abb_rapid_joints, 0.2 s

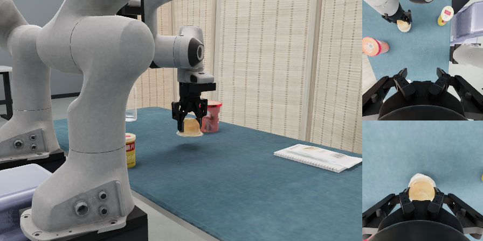R joints 21 19 10 -132 -7 150 82, 450 30 71, 0 0 -100, -100 0 0, 64. L joints -1 -40 0 -153 0 113 45, 335 248 313, 0 1 -100, -100 2 0, 85. Camera -269 -895 356, 58 79 -22, 81 -59 0
T_ROB_R: MoveAbsJ [20.8,19.1,10.4,-131.6,-7.1,150.5,81.8], vmax, fine, tool0;
T_ROB_R: g_MoveTo 64.2;
T_ROB_L: MoveAbsJ [-0.7,-40.1,-0.5,-152.9,0.5,113.2,45.0], vmax, fine, tool0;
T_ROB_L: g_MoveTo 85.0;

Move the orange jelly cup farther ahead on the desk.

T_ROB_R: MoveAbsJ [24.8,25.6,10.4,-120.6,-8.4,145.6,86.2], vmax, fine, tool0;
T_ROB_R: g_MoveTo 24.4;
